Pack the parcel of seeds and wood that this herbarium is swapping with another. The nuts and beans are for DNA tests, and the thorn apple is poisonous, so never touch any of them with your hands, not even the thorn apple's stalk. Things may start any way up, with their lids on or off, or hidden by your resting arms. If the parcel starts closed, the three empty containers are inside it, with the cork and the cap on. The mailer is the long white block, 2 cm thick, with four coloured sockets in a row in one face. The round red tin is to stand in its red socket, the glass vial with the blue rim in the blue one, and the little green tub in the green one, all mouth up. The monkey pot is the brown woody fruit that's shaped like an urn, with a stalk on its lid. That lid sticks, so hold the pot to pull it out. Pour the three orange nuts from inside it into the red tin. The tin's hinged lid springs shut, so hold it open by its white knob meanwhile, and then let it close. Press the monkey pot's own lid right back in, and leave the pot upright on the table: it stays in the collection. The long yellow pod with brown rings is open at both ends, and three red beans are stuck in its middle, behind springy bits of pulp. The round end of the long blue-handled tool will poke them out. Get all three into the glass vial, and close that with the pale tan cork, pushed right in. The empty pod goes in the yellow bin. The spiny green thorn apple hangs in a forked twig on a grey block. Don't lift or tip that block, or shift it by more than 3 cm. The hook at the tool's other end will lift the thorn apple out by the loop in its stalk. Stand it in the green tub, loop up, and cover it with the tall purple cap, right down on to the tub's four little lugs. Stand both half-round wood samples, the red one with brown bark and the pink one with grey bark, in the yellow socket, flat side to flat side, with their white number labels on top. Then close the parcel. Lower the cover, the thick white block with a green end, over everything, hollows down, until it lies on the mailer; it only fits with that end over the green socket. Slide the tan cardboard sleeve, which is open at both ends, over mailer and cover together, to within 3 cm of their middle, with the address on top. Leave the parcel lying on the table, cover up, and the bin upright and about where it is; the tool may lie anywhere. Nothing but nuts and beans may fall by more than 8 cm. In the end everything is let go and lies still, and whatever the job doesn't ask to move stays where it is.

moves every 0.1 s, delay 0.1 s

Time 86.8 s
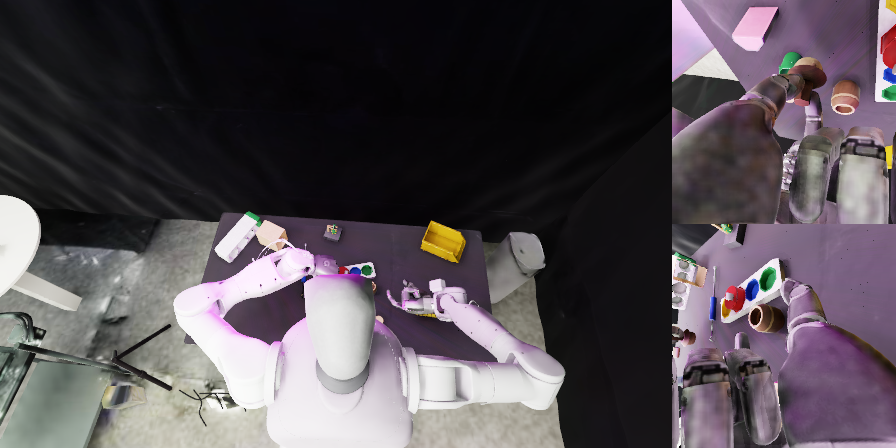C560 R552806358452524585587501549061e620738272 L489805357513597478588499548009e392745320

hold
hold
L504501502e503502502
L518506507500497500495e513509508
L535511512501494500495e525518514
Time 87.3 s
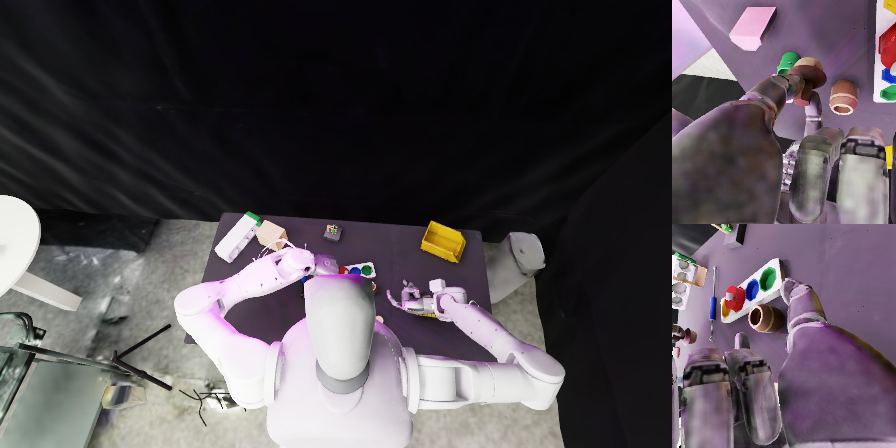C560 R552806358452524585587501549061e620738272 L491806358513597479587499549009e394746322

L549513513501493500495e536525517
L556513511500493500495e544528517
L558512507500492500495e546527513
L555510503499493500495e544524508
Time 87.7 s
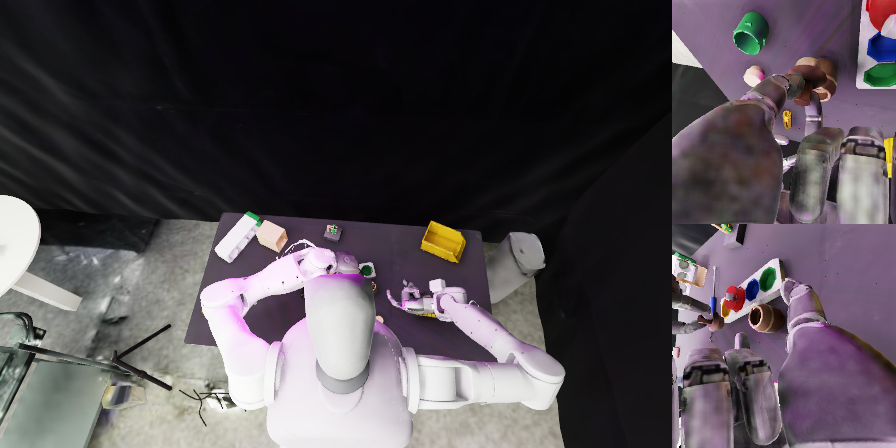C560 R552806358452524585587501549061e620738272 L511811364515597481581499559009e408755328

L545506499499495499495e537519504
L528503498499496499495e522511501
L510502499e509504500
hold
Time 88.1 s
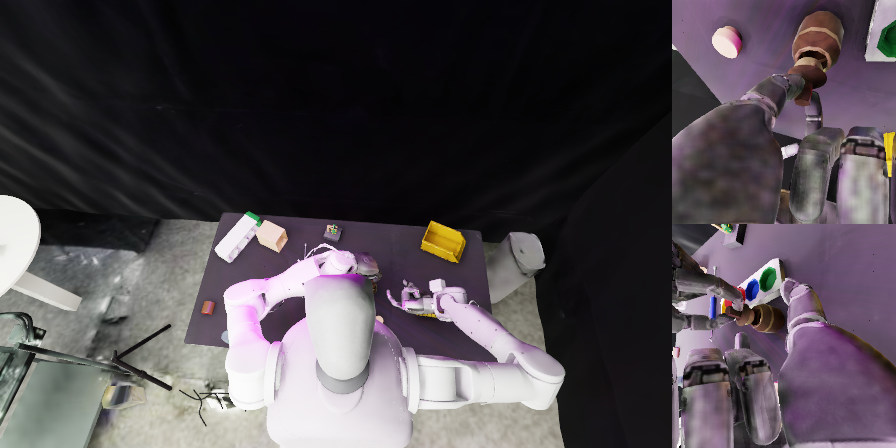C560 R552806358452524585587501549061e620738272 L527813365517597481576499565009e421762330

hold
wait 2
L500501500501500500495
L500503500501500499495
L501504500501500498495
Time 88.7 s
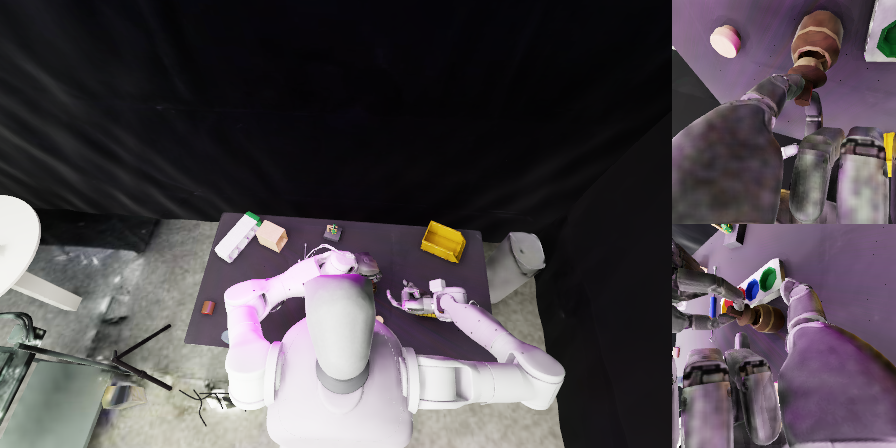C560 R552806358452524585587501549061e620738272 L527814365518597482576498565009e421762330

L500504500
L500504500502500499495
L500505500
L500505500501500498495
